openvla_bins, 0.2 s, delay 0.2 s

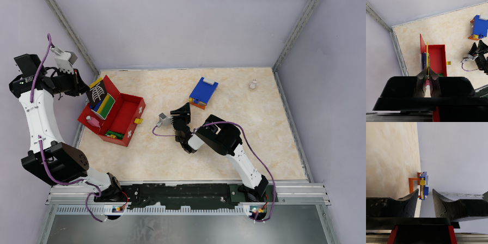R 21 -81 947, -3 -85 53, -2 -53 -85, 40. L -404 -145 748, 30 -38 87, 95 23 -23, 4. Camera 862, -3 -48 -88

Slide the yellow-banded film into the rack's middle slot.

132 121 135 126 130 128 116 125 129 127 128 127 126 0
